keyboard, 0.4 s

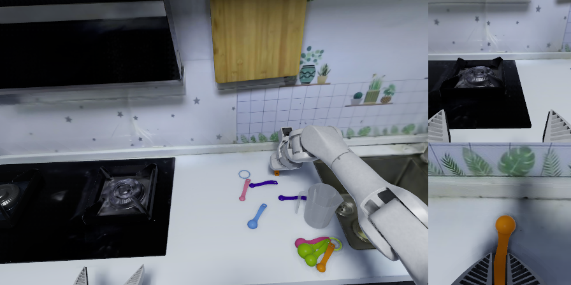R 213 784 783, -3 82 58, 100 0 6, 14. L -249 639 313, -3 39 92, 100 1 3, 119. Camera 807, -2 64 76, 100 3 0

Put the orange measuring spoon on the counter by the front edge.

R> r14 s2 x14
